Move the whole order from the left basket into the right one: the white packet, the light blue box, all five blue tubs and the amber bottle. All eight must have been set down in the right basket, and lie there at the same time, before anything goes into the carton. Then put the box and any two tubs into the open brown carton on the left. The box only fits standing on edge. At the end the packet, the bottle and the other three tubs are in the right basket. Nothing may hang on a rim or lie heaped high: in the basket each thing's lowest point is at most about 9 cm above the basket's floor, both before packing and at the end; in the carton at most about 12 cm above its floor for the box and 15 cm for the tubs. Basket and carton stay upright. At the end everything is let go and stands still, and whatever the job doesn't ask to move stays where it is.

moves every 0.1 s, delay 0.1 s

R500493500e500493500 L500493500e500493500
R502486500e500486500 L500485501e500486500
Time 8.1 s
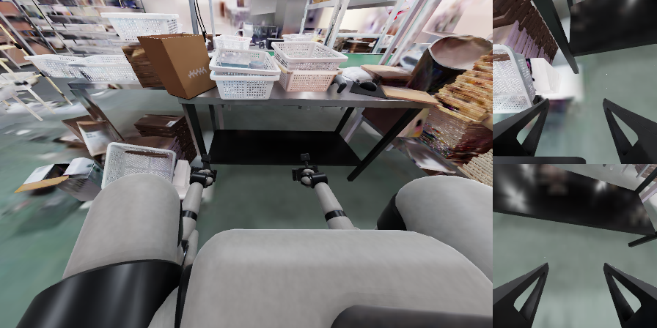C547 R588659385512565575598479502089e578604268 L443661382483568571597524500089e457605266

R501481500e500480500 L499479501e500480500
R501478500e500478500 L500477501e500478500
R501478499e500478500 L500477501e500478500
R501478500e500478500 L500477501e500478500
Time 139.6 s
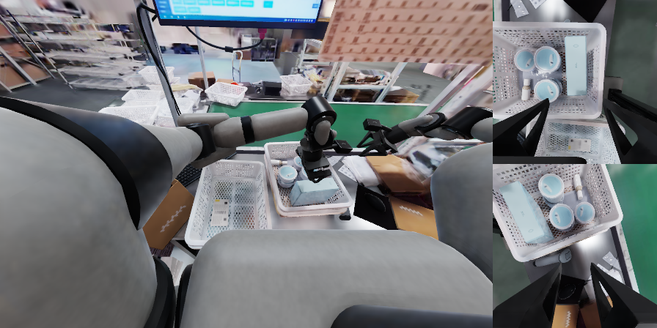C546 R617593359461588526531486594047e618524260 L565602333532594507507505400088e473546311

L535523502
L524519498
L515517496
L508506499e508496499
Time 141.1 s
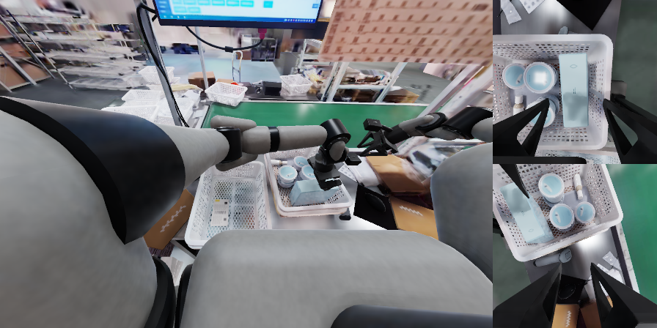C546 R618593359461588526531486594047e618523260 L576611335534594509507507400088e486547310

L506523504501497500500
L507529503
L504530501
L502527499
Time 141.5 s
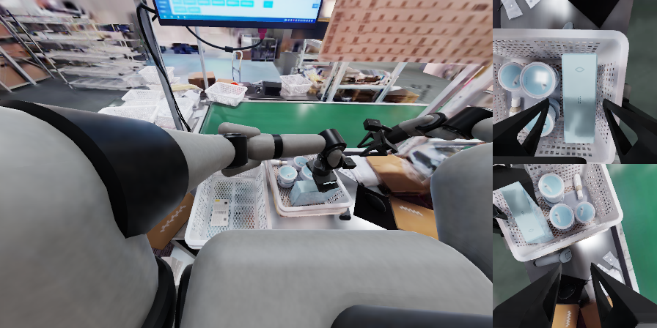C546 R618593359461588526532486594047e618523260 L578620338533594513510510401088e489550309

L501522497
L500516497
L501508497
L501503496
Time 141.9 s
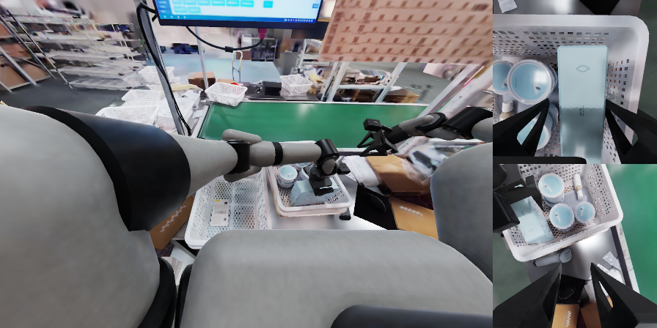C546 R618593359461588526532486594047e618523260 L578627338533594513510510401088e490553308

L501501496
L501501496
L501501496
L501502496
L500501498
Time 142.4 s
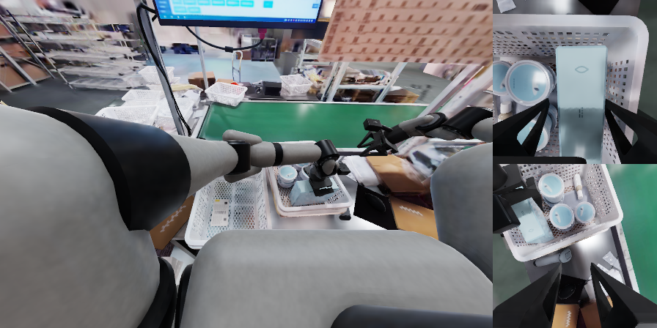C546 R618593359461588526532486594047e618523260 L578627338533594512510509401088e490553308

hold
hold
hold
L499500500500499500460
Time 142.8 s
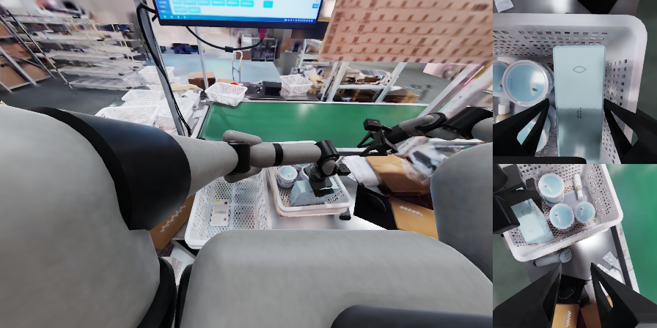C546 R618593359461588526531486594047e618523260 L578627337533594511510509401088e490553308

L500500500500499500460
L500499500500499500460
L499498501501500500460
L500499501501500500460
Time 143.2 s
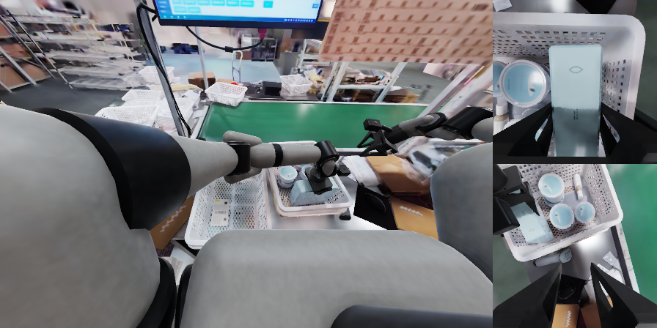C546 R618593359461588526531486594047e618523260 L578628337533594510510508401060e490553308

L500498502500500500460
L500498501
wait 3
L499489500
L499479499
L498458498
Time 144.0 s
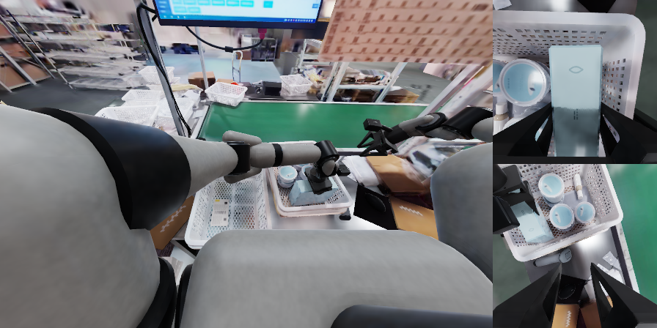C546 R618593359461588526531486594047e618523260 L576627336531594509511506401060e489552308

L501440499
L500429498503500498490
L492430499503499499490
L477442499502497499490
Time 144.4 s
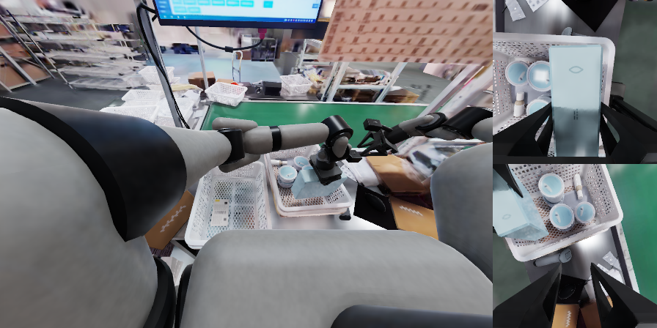C546 R618593359461588526531486594047e618523260 L575602335533594510511506401060e483547310

L465452501501495499490
L449468502500492500490e458502502
L440479501499490499490e438447496
L432484503500489500490
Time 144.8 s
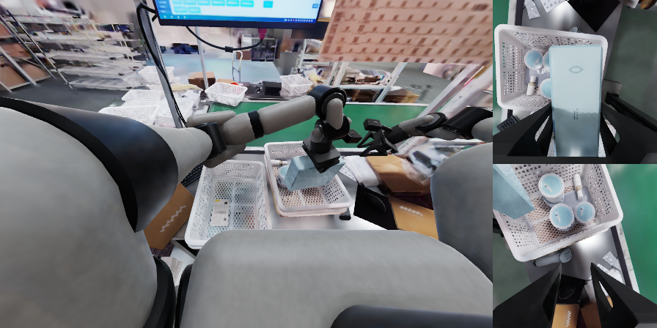C546 R618593359461588526532486594047e618523260 L558590333533594510521503402060e468541310

L426474512504488501490
L430474511504488499490
L430482504501488500490e444464465
L430484502500488500490e449465458
